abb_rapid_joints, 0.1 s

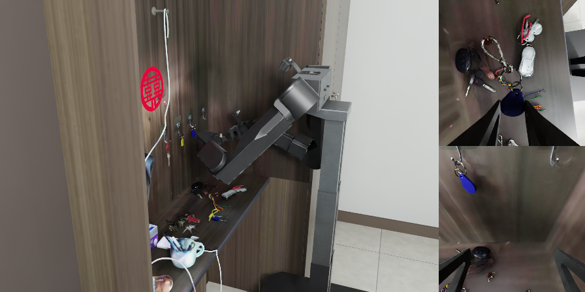R joints 2 4 -2 -113 -5 1 43, 440 -224 255, 92 1 -38, 1 -100 -1, 99. L joints 42 -16 -54 78 43 -53 -71, 406 -7 177, -1 -39 -92, -99 14 -4, 28. Camera -297 1664 935, 36 -87 -34, -93 -38 0
T_ROB_R: MoveAbsJ [2.4,4.1,-2.2,-112.7,-5.5,0.7,43.1], vmax, fine, tool0;
T_ROB_R: g_MoveTo 99.3;
T_ROB_L: MoveAbsJ [41.8,-15.6,-54.1,77.9,42.7,-53.2,-70.9], vmax, fine, tool0;
T_ROB_L: g_MoveTo 28.5;

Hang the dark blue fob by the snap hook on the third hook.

T_ROB_R: g_MoveTo 99.9;
T_ROB_L: MoveAbsJ [39.5,-15.8,-51.4,83.2,42.2,-43.6,-70.0], vmax, fine, tool0;
T_ROB_L: g_MoveTo 17.8;
